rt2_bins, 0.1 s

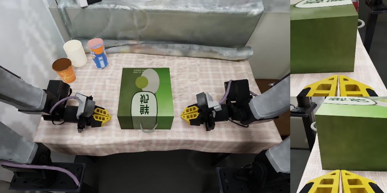R 191 -113 47, 0 97 -23, 100 2 7, 0. L 180 150 44, 5 -96 -27, -100 -3 -7, 0. Camera -90 6 560, 57 3 -82, 3 -100 -1

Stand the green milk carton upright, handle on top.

0 127 133 133 131 126 130 255 128 123 134 124 125 127 255
